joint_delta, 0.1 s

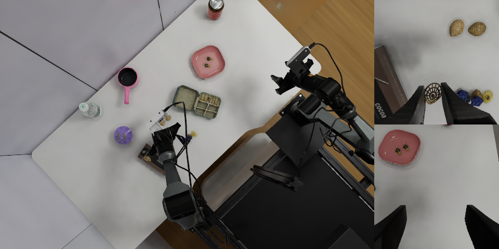R joints 0 30 -32 -1 55 1, 172 -305 230, 63 0 -78, -1 -100 -1, 68. L joints -24 104 -60 2 51 -29, 289 177 70, 0 1 -100, 5 -100 -1, 20. Camera 216 134 1436, 4 -5 -100, -69 -72 0

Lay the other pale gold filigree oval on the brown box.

R500500500500500500501 L609460530490496423494
